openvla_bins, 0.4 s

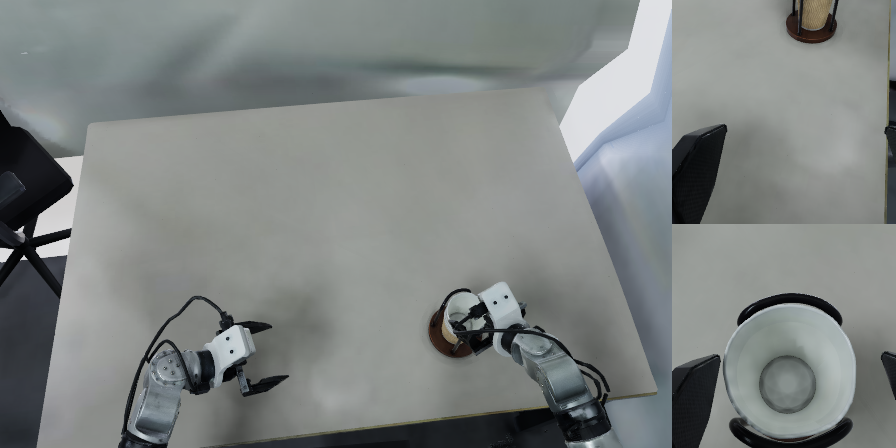R 240 154 938, -37 -27 89, 86 -46 22, 81. L -99 206 860, 82 -5 56, 35 82 -45, 81. Camera 1042, -2 -47 -88

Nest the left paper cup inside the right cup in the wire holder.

140 135 98 128 129 128 255 128 128 128 128 128 128 255
